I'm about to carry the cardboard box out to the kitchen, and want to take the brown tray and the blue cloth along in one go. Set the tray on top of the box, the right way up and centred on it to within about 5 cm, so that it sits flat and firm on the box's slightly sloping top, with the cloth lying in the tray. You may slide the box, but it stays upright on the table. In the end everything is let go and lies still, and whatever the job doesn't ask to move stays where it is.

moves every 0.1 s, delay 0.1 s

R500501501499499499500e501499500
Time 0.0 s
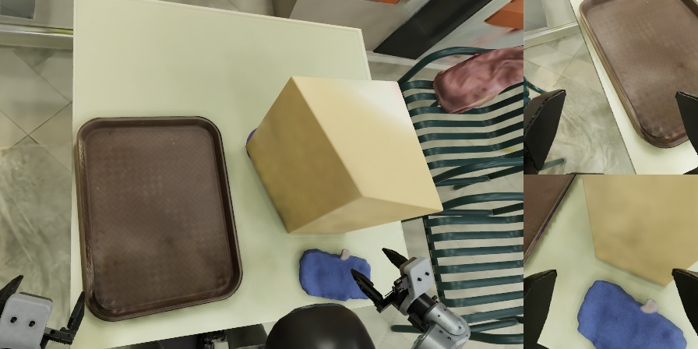C563 R617668270461560570588503547082e625664207 L480671255522558578597498474082e489670194

R501505503498497495500e503497501
R503510505496494490500e506493503
R505516507494491484500e509489504
R508522508491488479500e511485506
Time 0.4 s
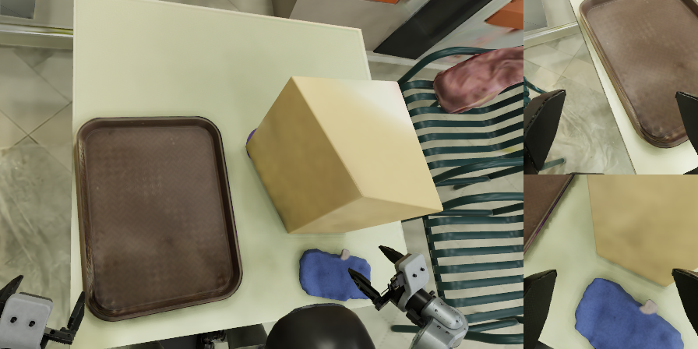C563 R617671271461566565584497554082e627662208 L480671255522558578597498474082e489670194

R508528507489485476500e513483507
R510533505487482473500e513481508
R511537501485479471500e512480509
R512540497484476470500e511479510
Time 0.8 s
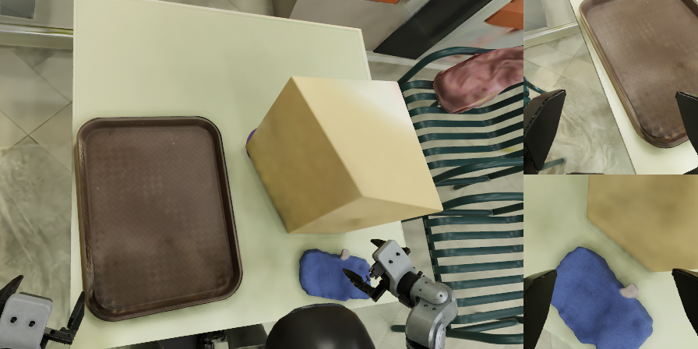C563 R619682273473585545567483572082e631656211 L480671255522558578597498474082e489670194

R514541491484474471500e509479509
R516540485483473473500e508480509
R516536482483474475500e506482509
R517531480484475478500e505484509
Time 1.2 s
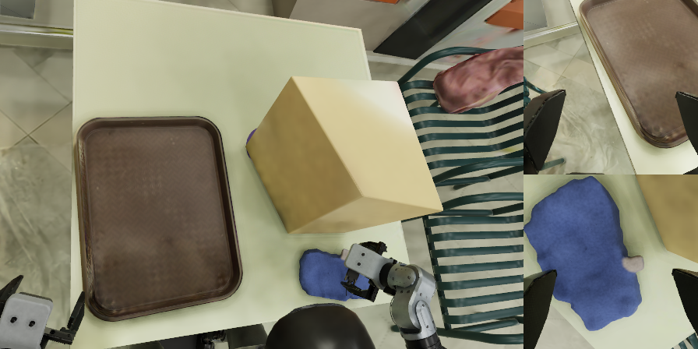C563 R624696268494598520534484593082e634649214 L480671255522558578597498474082e489670194

R516525480486478482500e504486507
R514518483489483487500e502489505
R509511489493489492500e501493504
R505505496497495496500e501497502
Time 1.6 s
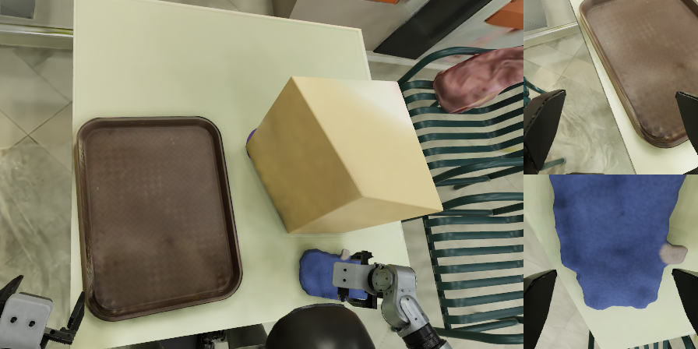C563 R629704261507600505511495599082e635644216 L480671255522558578597498474082e489670194

R503500500500498498500
R503498502
R502497503
R502497505
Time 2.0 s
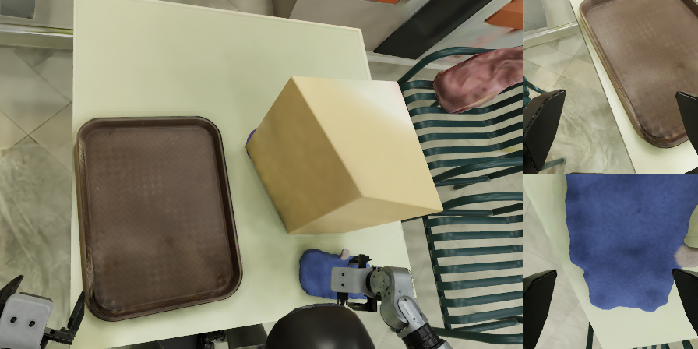C563 R629705260508600503509496599082e635644216 L480671255522558578597498474082e489670194

R502497504
R501498504
R501498503
hold
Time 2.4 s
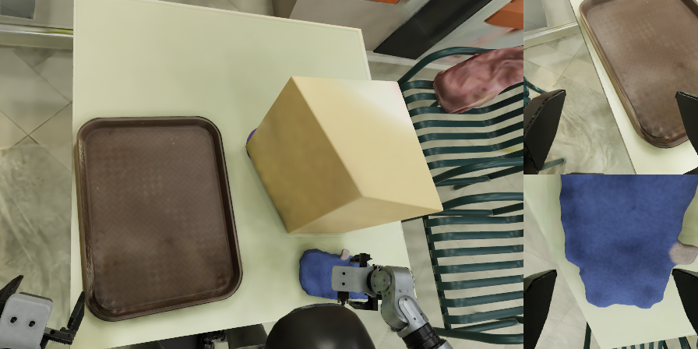C563 R629704261509599505509495599082e635644216 L480671255522558578597498474082e489670194

hold
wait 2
R500503505497496499489
R501507509494493498489
R501508505493495499495
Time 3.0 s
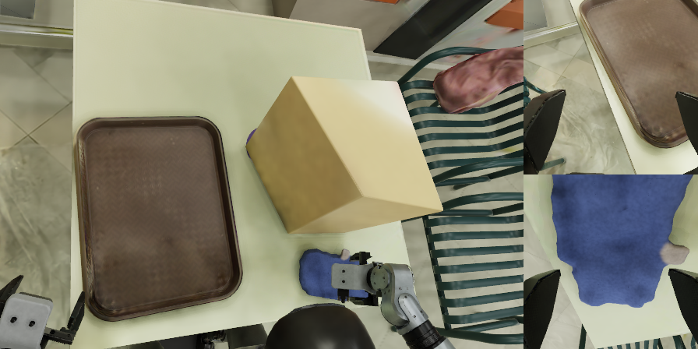C563 R629704265510599506504494600072e636644218 L480671255522558578597498474082e489670194

R501514496494498500500
R501517495496500500500
R500518498e499505507
R500515498e499503506
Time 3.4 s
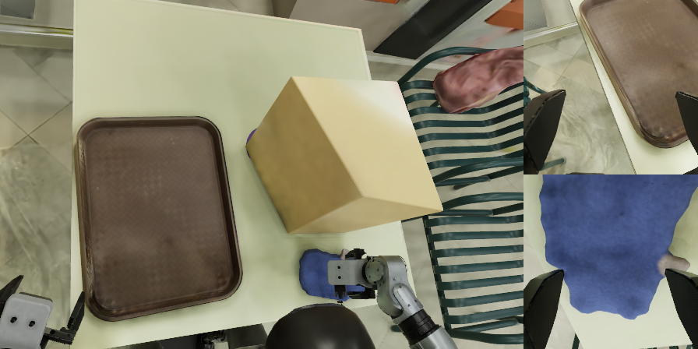C563 R629709265511599501501499600071e635646222 L480671255522558578597498474082e489670194

R500515496
R500517497
R500516498
R500514497
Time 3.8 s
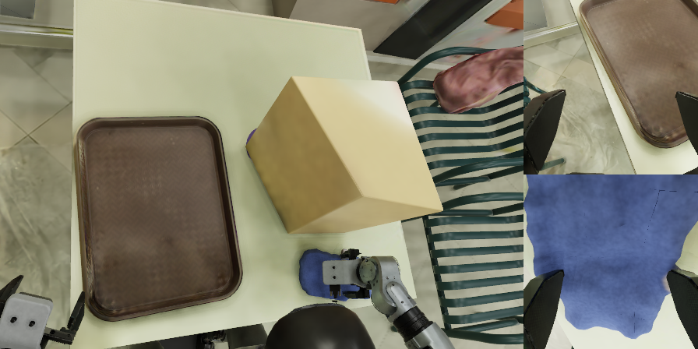C563 R629713265511599502502498600071e635647224 L480671255522558578597498474082e489670194

R500511496
R499511494497500501500
R498510494497500501460
R498509494498501501460
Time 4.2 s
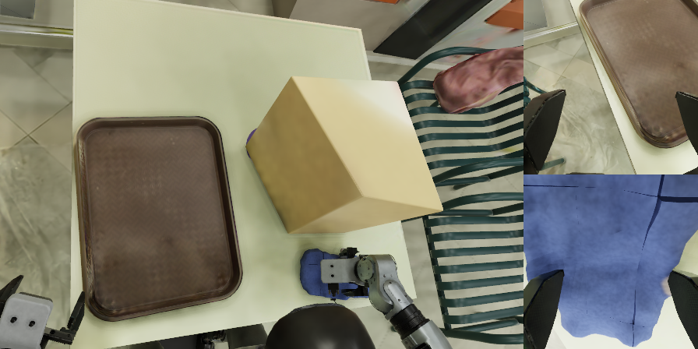C563 R630714267512599503500497600058e635649224 L480671255522558578597498474082e489670194

R497509491497501502460
R497508490497501502460
R497508490497501502460
R497508490497501502460
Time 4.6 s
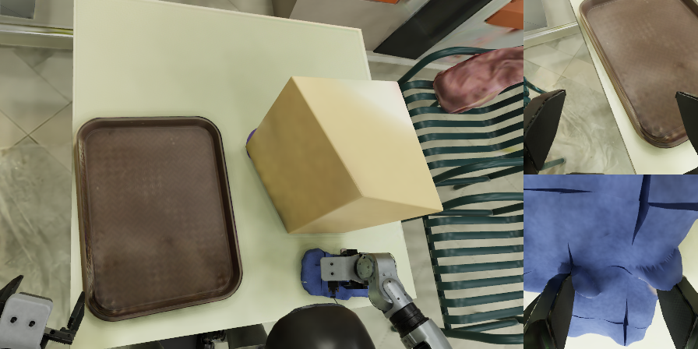C563 R630714268512599504500496600053e635649225 L480671255522558578597498474082e489670194

R497508490496501502490
R497508489496501502490
R497499490497501502490
R498489490497501502490
R491480489498499506490
R483475490500496511460
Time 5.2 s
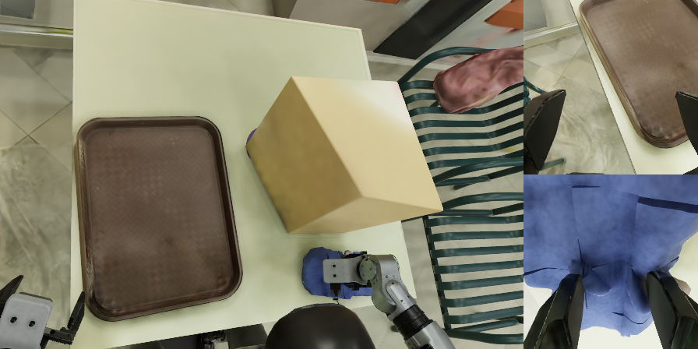C563 R631711263512599501500499600028e635645222 L480671255522558578597498474082e489670194

R476472497505492515472
R473472501508490517483
R471472504510490517489
R472472503510490517489
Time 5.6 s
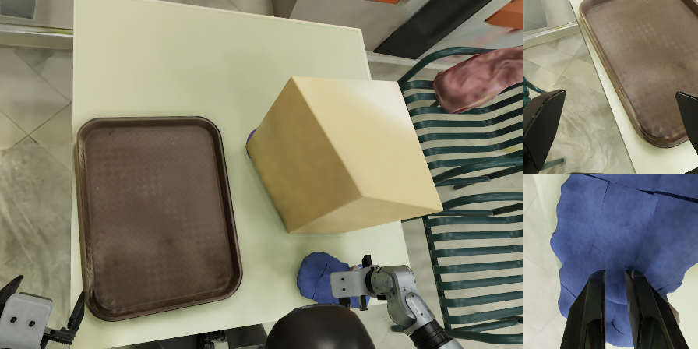C563 R623703260494600504491495600012e636640215 L480671255522558578597498474082e489670194

R473472501509489517489
R474473498508489517490
R474473496507489517490
R474474495507489517490
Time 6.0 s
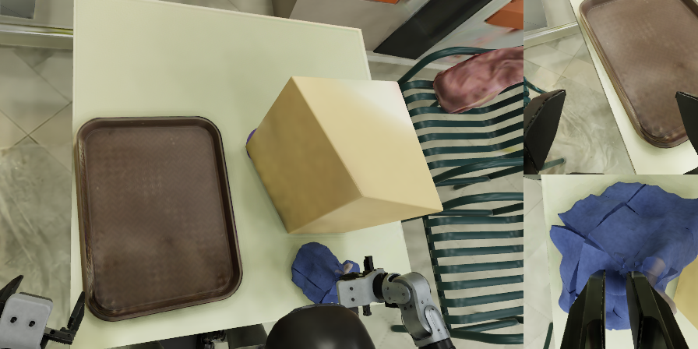C563 R615694259474596513481482597012e635640208 L480671255522558578597498474082e489670194

R474474494506489517490
R474474493506490517490
R482483495504494512490e498495494
R490491497502497507490e500494497
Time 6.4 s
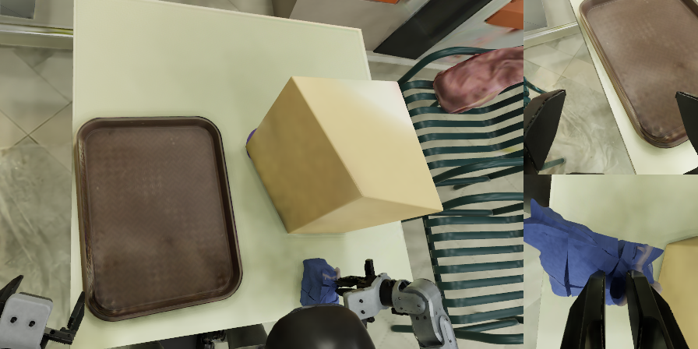C563 R608686257457589514474473593012e633641205 L480671255522558578597498474082e489670194

R496497499500499503490
R498498501
R498499501
R498499500
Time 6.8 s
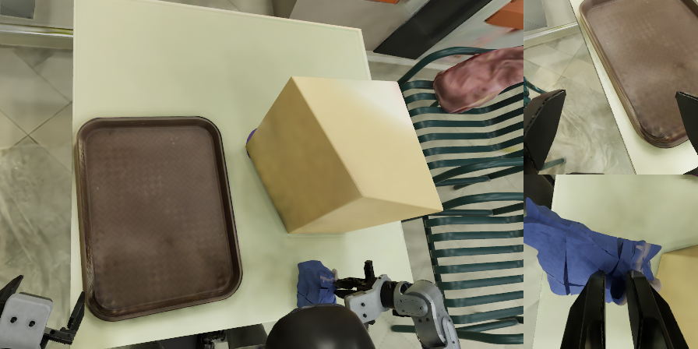C563 R607685257456589514473472592012e634640205 L480671255522558578597498474082e489670194

hold
hold
hold
hold
